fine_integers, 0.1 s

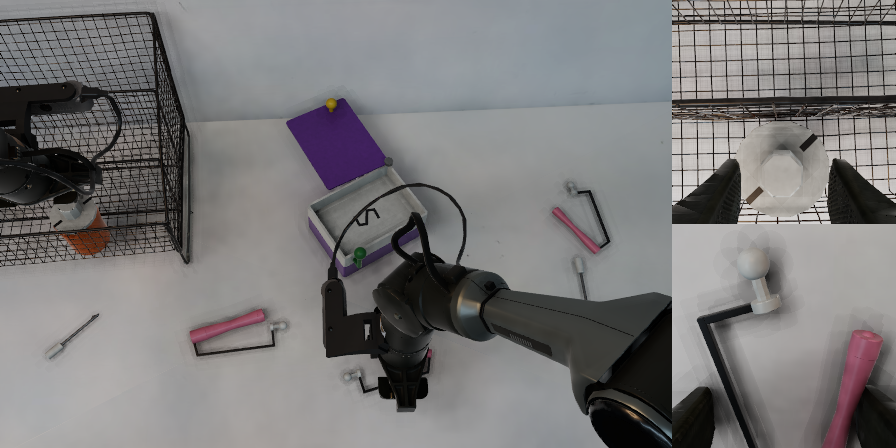R 244 -93 12, -1 0 -100, 100 -3 -1, 61. L 428 292 161, 37 -1 -93, -1 -100 0, 36. Camera 10 -6 783, 49 -3 -87, -6 -100 0
24374,-9301,1249,-22531,-21762,59,6129,42774,29226,16093,30816,-123,5905,3595

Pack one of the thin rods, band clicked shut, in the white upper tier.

24669,-9292,1148,-22477,-21883,-69,4531,42777,29224,16093,30813,-137,5921,3618
